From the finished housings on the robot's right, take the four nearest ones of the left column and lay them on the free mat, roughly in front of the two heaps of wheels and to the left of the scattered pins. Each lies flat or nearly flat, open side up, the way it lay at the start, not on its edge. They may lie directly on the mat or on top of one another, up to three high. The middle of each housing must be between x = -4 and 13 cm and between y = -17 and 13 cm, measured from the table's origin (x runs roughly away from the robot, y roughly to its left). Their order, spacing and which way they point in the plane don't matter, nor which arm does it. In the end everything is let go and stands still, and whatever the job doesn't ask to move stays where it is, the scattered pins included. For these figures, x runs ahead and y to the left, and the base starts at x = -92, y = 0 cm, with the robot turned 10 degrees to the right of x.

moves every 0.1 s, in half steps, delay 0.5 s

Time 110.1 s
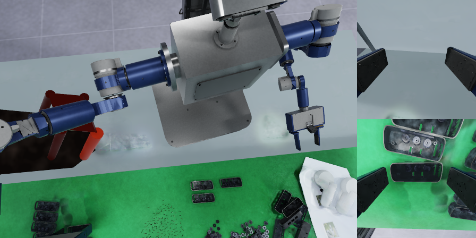C579 R411689187500600500401500486087e396607255 L652739263524540412403502475086e615717401 E500526

R500508500
R500508500
R500508500
R500508500
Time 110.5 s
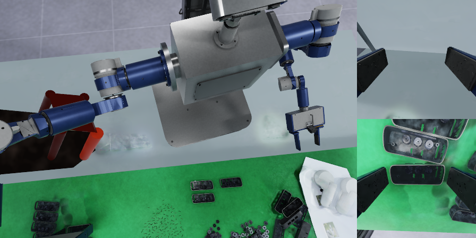C579 R411690186501600500401501486087e396608255 L652739263524540412403502475086e615717401 E500526

R500508500
R500508500
R500506500
hold
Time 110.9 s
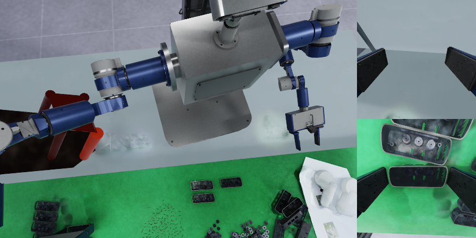C579 R412692186501600500401501485087e395608255 L652739263524540412403502475086e615717401 E500526

hold
hold
hold
R500500500500500500482
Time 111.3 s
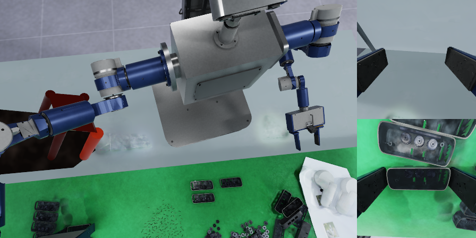C579 R412693186501600499401501485087e395609255 L652739263524540412403502475086e615717401 E500526

R500500500500500500482
R500500500500500500490
R500500500500500500490
R500500500500500500490
R500476500
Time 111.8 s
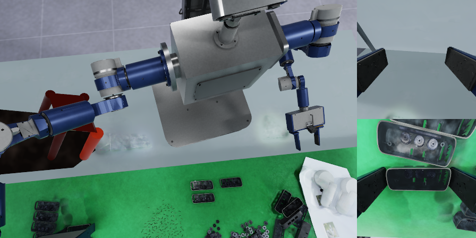C579 R412694186501600499401501485083e395609255 L652739263524540412403502475086e615717401 E500526

R500452500
R500468500
R500492500
hold
hold
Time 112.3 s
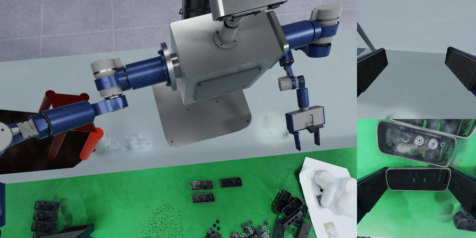C579 R411693186501600500401501486079e395609255 L652739263524540412403502475086e615717401 E500526

hold
R510492493e510496494
R541476478495504503490e529486485
R583462463490506506490e555476476
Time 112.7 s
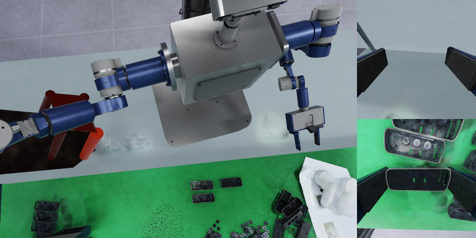C579 R411688186500600499401500486079e397607255 L652739263524540412403502475086e615717401 E500526

R627454455490506507490e581470464
R672460459490506506490e606472457
R712474476491502502490e622478457
R738498504e634490459
R749522539501498498490e641504465
R744544571505498497490e636516474
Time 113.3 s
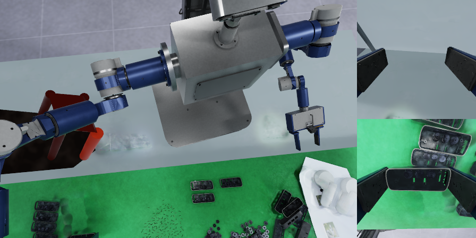C579 R424682181497600495401497490079e405604251 L651739263524540412403502475086e615717401 E500526

R719556595509496496490e626526481
R679556602514496496490e607530490
R628546590513498497490e582528496
R573530558506498500490e548518499
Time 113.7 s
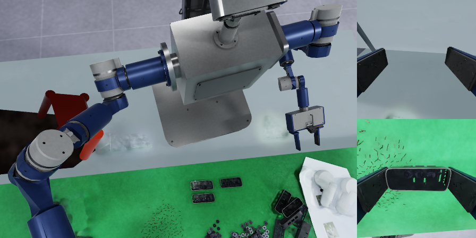C579 R471679179496599490400496493079e432601243 L651739263524540412403502475086e615717401 E500526

R527512522e519506499
R503502503
hold
hold
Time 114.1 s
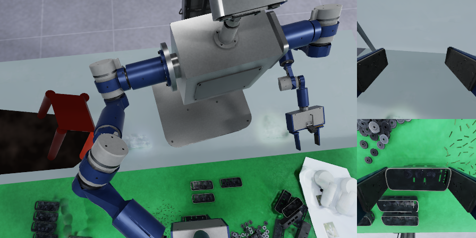C579 R516690198500600498400500491079e456605239 L652739263524540412403502475086e615717401 E500526

hold
R503508497
R505516497502500501490
R502510499502500501514e498518487
